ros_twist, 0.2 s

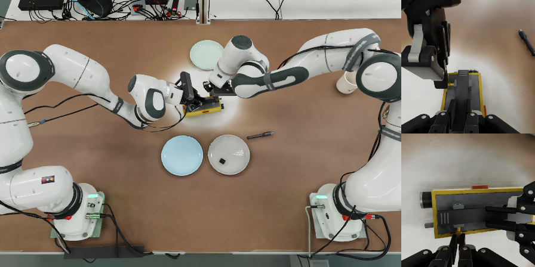R 488 -27 64, -2 26 -97, -17 95 26, 8. L 442 17 70, 14 -74 -66, -98 -17 -1, 19. Camera -91 17 1055, 35 1 -94, 0 -100 -1

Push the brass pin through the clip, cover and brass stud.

right_twist: {linear: {x: -0.004, y: -0.001, z: 0.000}, angular: {x: 0.00, y: 0.00, z: 0.00}}
right_gripper: {position: 0.000}
left_twist: {linear: {x: 0.000, y: 0.000, z: 0.000}, angular: {x: 0.00, y: 0.00, z: 0.00}}
left_gripper: {position: 0.000}
